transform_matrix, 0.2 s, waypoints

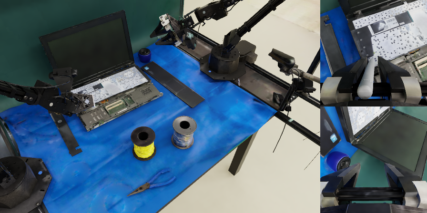R 198 -233 155, 45 76 -47, 3 51 86, 45. L 165 171 55, 61 -35 -71, -47 -88 3, 15. Camera -537 343 747, 52 -43 -73, -63 -77 0
right matrix: -0.894 0.027 0.448 0.198 0.397 0.514 0.760 -0.233 -0.209 0.857 -0.470 0.155; gripper: 0.045
left matrix: 0.639 -0.473 0.607 0.165 -0.320 -0.881 -0.350 0.171 0.700 0.029 -0.714 0.055; gripper: 0.015

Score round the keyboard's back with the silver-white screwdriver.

right matrix: -0.893 0.028 0.449 0.198 0.398 0.513 0.761 -0.232 -0.209 0.858 -0.469 0.155
left matrix: 0.628 -0.473 0.618 0.165 -0.319 -0.881 -0.349 0.172 0.710 0.022 -0.704 0.060
